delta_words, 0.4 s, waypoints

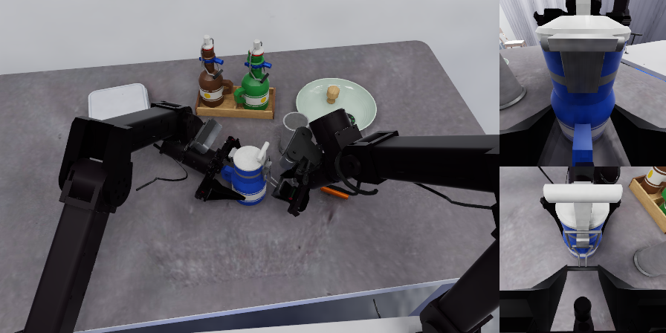R 62 647 443, -59 77 26, 40 0 92, 50. L -9 683 474, 88 30 -36, -38 0 -92, 74. Camera 717, 0 80 60, 100 0 0

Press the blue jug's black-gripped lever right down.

R left 13 down 8 away 6 tipright 1 close 5 L up 1 away 1 tipaway 0 close 42
